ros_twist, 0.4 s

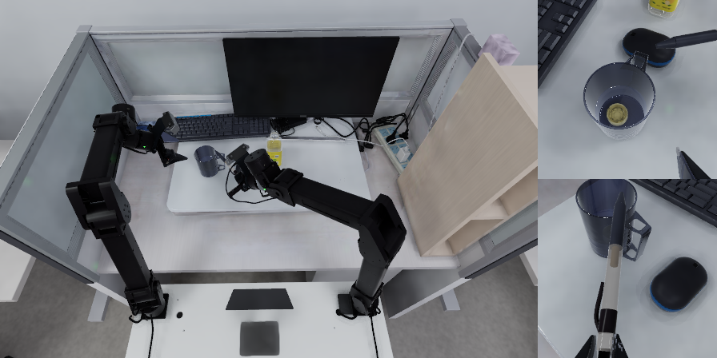R 347 58 188, 56 54 -63, 69 -72 -1, 10. L 442 257 206, 32 -66 -68, -90 -44 1, 86. Camera -186 -27 950, 56 0 -83, -1 -100 0

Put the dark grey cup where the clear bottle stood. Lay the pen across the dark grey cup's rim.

right_twist: {linear: {x: 0.015, y: 0.033, z: -0.002}, angular: {x: -0.01, y: 0.01, z: 0.05}}
right_gripper: {position: 0.000}
left_twist: {linear: {x: -0.024, y: 0.030, z: 0.031}, angular: {x: -0.04, y: -0.05, z: 0.51}}
left_gripper: {position: 0.087}
